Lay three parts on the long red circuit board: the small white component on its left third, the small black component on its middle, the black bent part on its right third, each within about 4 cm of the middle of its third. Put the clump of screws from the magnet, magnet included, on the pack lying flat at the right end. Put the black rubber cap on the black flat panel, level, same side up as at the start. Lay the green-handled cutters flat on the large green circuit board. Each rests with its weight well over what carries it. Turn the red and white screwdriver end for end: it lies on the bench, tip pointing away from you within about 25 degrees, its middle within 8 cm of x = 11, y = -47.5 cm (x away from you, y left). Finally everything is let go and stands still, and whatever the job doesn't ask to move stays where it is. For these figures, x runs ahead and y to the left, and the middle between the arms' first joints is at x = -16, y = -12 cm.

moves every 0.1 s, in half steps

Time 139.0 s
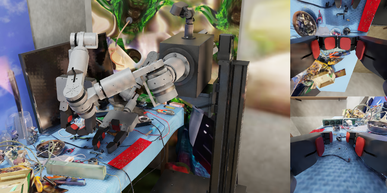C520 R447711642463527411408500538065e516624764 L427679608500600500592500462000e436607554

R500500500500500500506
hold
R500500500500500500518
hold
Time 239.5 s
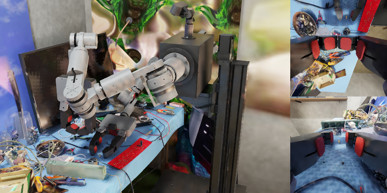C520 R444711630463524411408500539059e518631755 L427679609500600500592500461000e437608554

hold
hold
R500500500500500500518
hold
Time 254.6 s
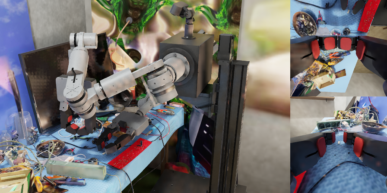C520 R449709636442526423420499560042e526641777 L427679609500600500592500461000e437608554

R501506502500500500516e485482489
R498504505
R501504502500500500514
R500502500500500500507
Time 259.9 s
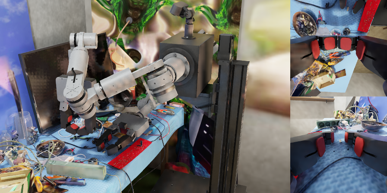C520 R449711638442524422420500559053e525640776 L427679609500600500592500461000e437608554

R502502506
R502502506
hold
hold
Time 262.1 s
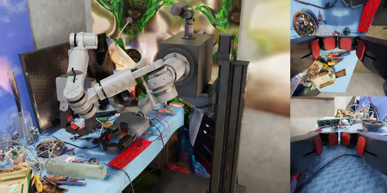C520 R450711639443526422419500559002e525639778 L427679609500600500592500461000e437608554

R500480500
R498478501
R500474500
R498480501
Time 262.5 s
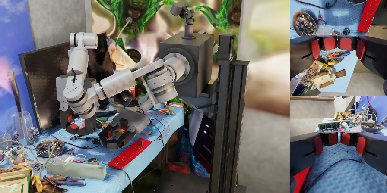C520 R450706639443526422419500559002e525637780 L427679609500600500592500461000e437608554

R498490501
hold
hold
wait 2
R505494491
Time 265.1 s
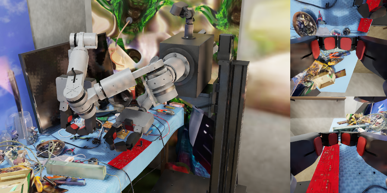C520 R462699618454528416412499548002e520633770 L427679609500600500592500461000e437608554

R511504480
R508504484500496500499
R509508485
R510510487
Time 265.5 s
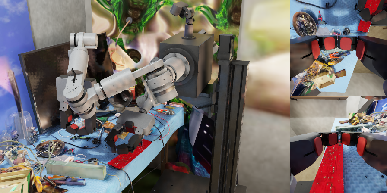C520 R465701614456529415411500545002e520634767 L427679609500600500592500461000e437608554

R508506488500498500499
R506506489
R505506491500498500499
R503506492
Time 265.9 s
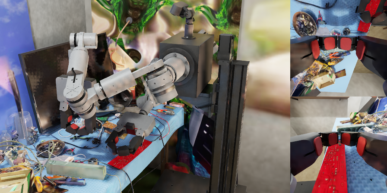C520 R466703612457529414410499544002e520635765 L427679609500600500592500461000e437608554

R502508495
R504508494
R502506495
R503506497500498500499
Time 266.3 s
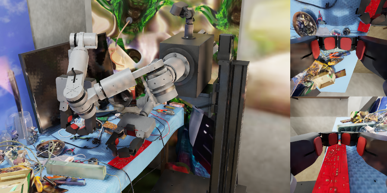C520 R467704611458529414410499544002e520635764 L427679609500600500592500461000e437608554

R503506497
hold
R499502498
R500504500e506510504
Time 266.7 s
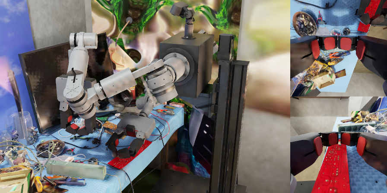C520 R467705610458529414410499543002e520636763 L427679609500600500592500461000e437608554

R502504499e506512504
R502506499
R500506500
R499504498
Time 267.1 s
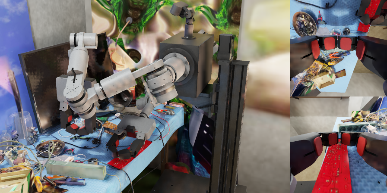C520 R467706610458529414410499543002e521637763 L427679609500600500592500461000e437608554

R501502497
R501504502
R500504500
R500504500
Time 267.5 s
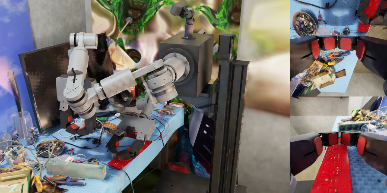C520 R467707610458529414410499543002e521637763 L427679609500600500592500461000e437608554

R500504500
R499504498
R500504500
hold
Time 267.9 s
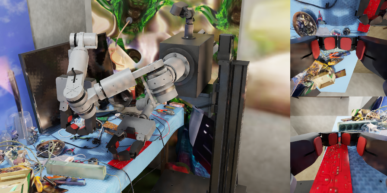C520 R467708610458529414410499543002e521638762 L427679609500600500592500461000e437608554

hold
hold
hold
R500500500500500500540
R499500498500500500540
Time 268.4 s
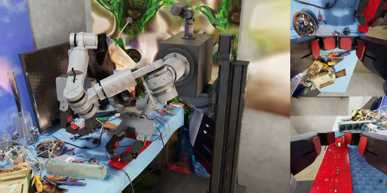C520 R467708610458529414410499543029e521638762 L427679609500600500592500461000e437608554

R500500500500500500540
R500500500500500500540
R500500500500500500540
R500500500500500500531
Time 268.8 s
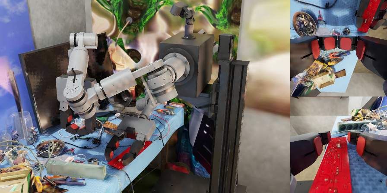C520 R467708610458529414410499543089e521638762 L427679609500600500592500461000e437608554

R502500499500500500538
R500500500500500500507
hold
hold
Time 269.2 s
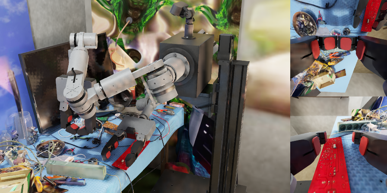C520 R467708610458529414410499543106e521638762 L427679609500600500592500461000e437608554

hold
R500498500
R500496500
R500494500
R500492500
R500486500
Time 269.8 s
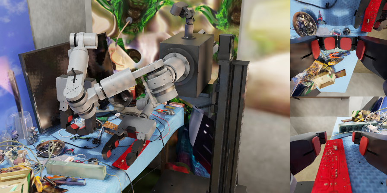C520 R468706609459529414410499543106e521638763 L427679609500600500592500461000e437608554

R500482500
R501480508 L499508507500482500500
R503478514 L495514515500466500500
R502488510 L496510510500478500500
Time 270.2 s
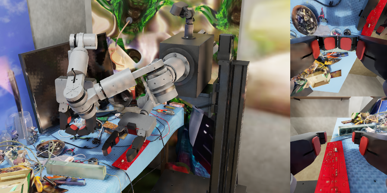C520 R468702611459529414410499543106e521636766 L426681610500600500597500475000e436608555

R503490512496500502500 L499506507500486500500
R506484519 L499506507500482500500
R505482522 L498508512500480500500
R504484520496500502500 L497508510500482500500
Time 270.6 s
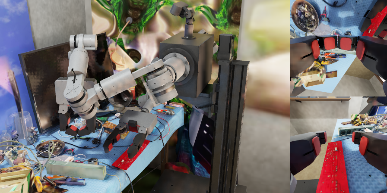C520 R469699614459527413410500543106e521635770 L426682612500600500599500487000e436609556

R503488523498498501500 L499508507500486500500
R502490527500496500500 L498506505500488500500
R502490527500496500500 L499504507500490500500
R502492527501496502500 L499504507500490500500
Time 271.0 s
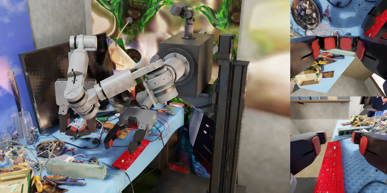C520 R470697620461526412409500541106e520631775 L425683613500600500600500496000e436609557

R502492527501494502500 L498504505500490500500
R502492527e487462512 L500504504500490500500
R503490529500494500500 L500506506500490500500
R501494519 L500504504500492500500
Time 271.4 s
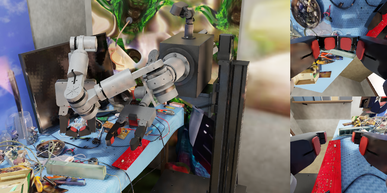C520 R471695625464526410407500537106e518623778 L425684614500600500600500503000e436610558

R502496516501496502500 L499502503500492500500
R501496523501496502500 L498504505500492500500
R501498530500496500500 L498504505500490500500
R501496530500494500500 L500504504500490500500
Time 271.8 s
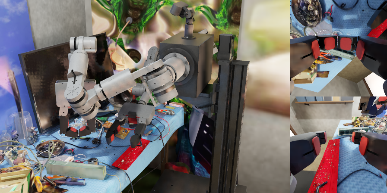C520 R472694630467526409406500534106e517619780 L425685615500600500600500510000e436610559

R501496528 L500504504500490500500
R501496528501496502500 L498506505500490500500
R499498530500494500500 L498504505500490500500
R502498527 L500504504500492500500
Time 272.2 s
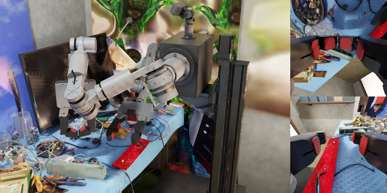C520 R472694635470526408405500531106e516614781 L425686616500600500599500516000e436611560

R498496527 L500504504500492500500
R499498529 L498504505501490502500
R499498529 L499504507501490502500e501512508
R499498529 L499504507500490500500e502512510
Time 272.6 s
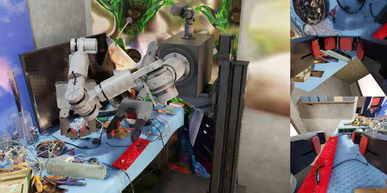C520 R471694641470526408405500530106e517612784 L424687617500600500597500523000e436612561

R499498529 L500504504500490500500
R499498530 L500504504500490500500
R499500530 L500504504500490500500
R500498526 L498504505500492500500
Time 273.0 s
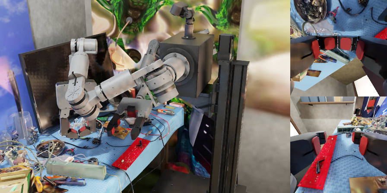C520 R471693647470526408405500531106e518610788 L424687618499600500595500530000e436613562

R500500526e501482508 L498504505500492500500
R499500529e501482508 L500504504500490500500
R500498526502500499500 L500504504500490500500
R497498529 L498504505500490500500
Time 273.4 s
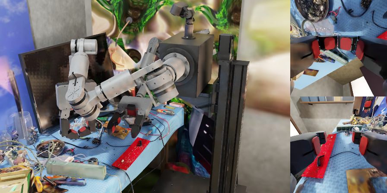C520 R471694653470527408405500531106e519607789 L424688619499600500593501536000e436613563

R497498529 L499504507500490500500
R499500529500502500500 L500504506502490499500
R499500529 L500504504502490499500
R498500527 L500504504500490500500
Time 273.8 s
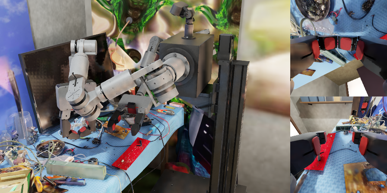C520 R471693659470527409405500531106e520605793 L424689620500600500590500544000e436614564

R497500514 L496508512500478500500
L494512517500468500500
L497508510500480500500
L497508510500482500500
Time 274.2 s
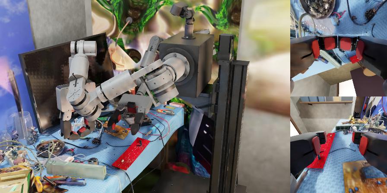C520 R471693660470527409405500531106e520605793 L423691623500600500582500557000e436615566

L497510514500474500500
L499510513500476500500
L498508512500478500500
L496508512500478500500
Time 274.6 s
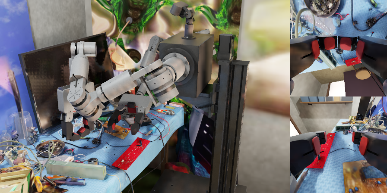C520 R471693660470527409405500531106e520605793 L422693625500600500570500572000e437617569

L498508512500480500500
L497506510500484500500e504514516
L497506508500486500500e504514516
L499506507500486500500
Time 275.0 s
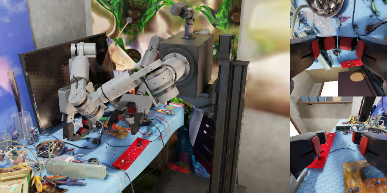C520 R471693660470527409405500531106e520605793 L422694628500600500560500580000e437618571

L499506507500486500500
L499504507500488500500
L500504506500488500500
L500504506500490500500
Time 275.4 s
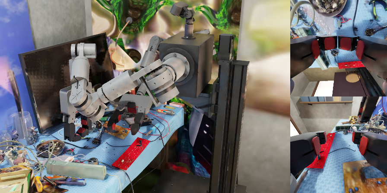C520 R471693660470527409405500531106e520605793 L422695629500600500553500585000e437619573

L500502504500492500500
L499502503500494500500
L499504503500494500500
L500504504500492500500
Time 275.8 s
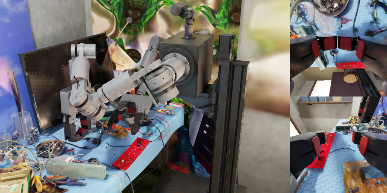C520 R471693660470527409405500531106e520605793 L421696629500600500548500587000e437620573

L498502505500492500500
L498502505500492500500
L500502504500492500500
L500502504500492500500
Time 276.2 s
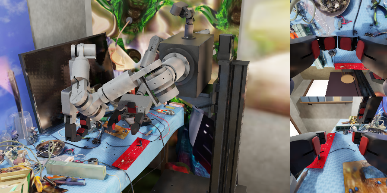C520 R471693660470527409405500531106e520605793 L421696630500600500543501590000e438620575

L500502504500494500500
L500504504500494500500
L500504504500492500500
L499502503500494500500
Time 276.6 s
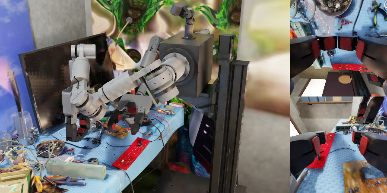C520 R471693660470527409405500531106e520605793 L421697631500600499539501592000e438620575

hold
hold
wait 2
L493508505
L484516509
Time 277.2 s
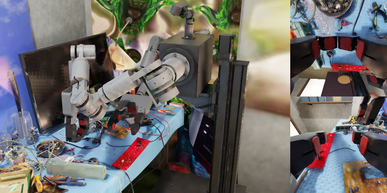C520 R471693660470527409405500531106e520605793 L420698632500600500538501593000e438620576

L480520510
L481520508
L481518508
L482520509
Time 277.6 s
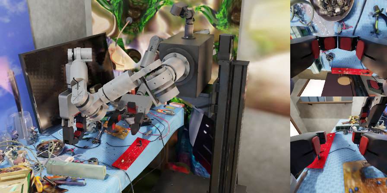C520 R471693660470527409405500531106e520605793 L416702633500600500538501593000e438621577

L482520509
L482520509502500499500
L482518509
L483518507
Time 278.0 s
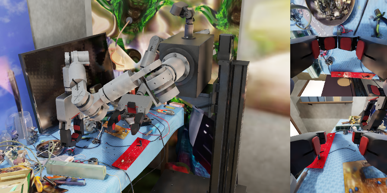C520 R471693660470527409405500531106e520605793 L412706635500600500538500593000e438622578

L489512505e505510513
L493512503e505512511
L495516504
L495518504
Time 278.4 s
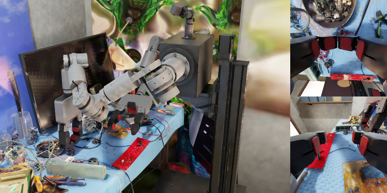C520 R471693660470527409405500531106e520605793 L411708636500600500538500593000e439623579

L494516502
L494514502
L497512503
L499512503
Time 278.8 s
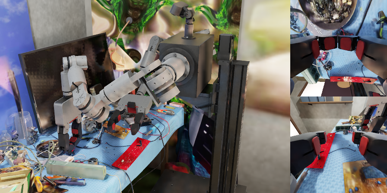C520 R471693660470527409405500531106e520605793 L410712636500600500537500593000e439624579

L500510500
L500510500
L498510501
L497508499
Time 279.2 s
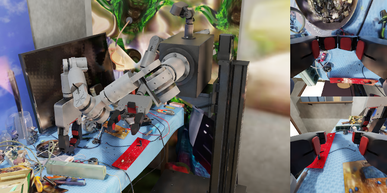C520 R471693660470527409405500531106e520605793 L410714637500600500538500593000e440625579

L500506500
L500504500
L500504500
L500506500
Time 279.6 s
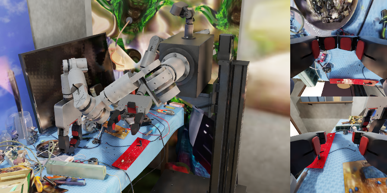C520 R471693660470527409405500531106e520605793 L410715637500600501538500593000e440626579

L500506500
L500506500
L500506500
L502504499
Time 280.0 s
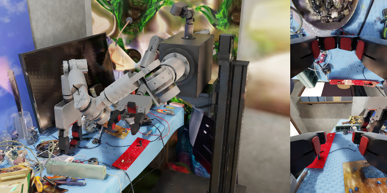C520 R471693660470527409405500531106e520605793 L410716637500600501538500593000e440626579

L500502500
L500504500
L500504500
L500504500
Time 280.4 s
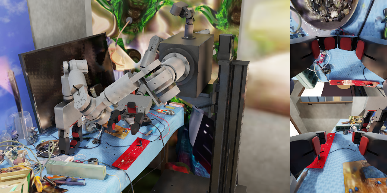C520 R471693660470527409405500531106e520605793 L410717637500600501538499593000e440627579

L500506500
L500506500
L500504500
hold
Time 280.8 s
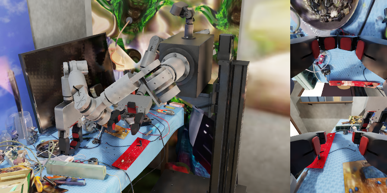C520 R471693660470527409405500531106e520605793 L410718637500600501538499593000e440627579

hold
hold
hold
L500502500
L500504500
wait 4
L500502500
L500504500
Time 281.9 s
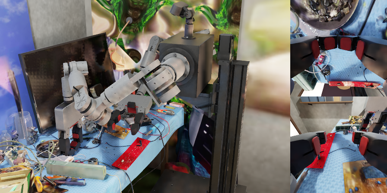C520 R471693660470527409405500531106e520605793 L410718637500600501538499593000e441628579

hold
hold
hold
hold
L500502500
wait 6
L500504500
L500504500
hold
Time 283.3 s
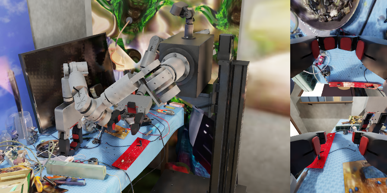C520 R471693660470527409405500531106e520605793 L410719637500600501538499593000e441628579

hold
hold
hold
L500504500
L500504500
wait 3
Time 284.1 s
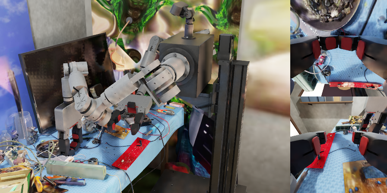C520 R471693660470527409405500531106e520605793 L409719637500600500538500593000e441628579

L500500500
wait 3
L500496500
L500494500
L503496497
L505498496
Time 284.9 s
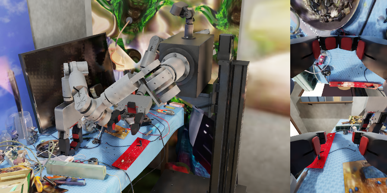C520 R471693660470527409405500531106e520605793 L410718637499600501538500592000e441628579

L505500496
L505500496
L505500496
hold
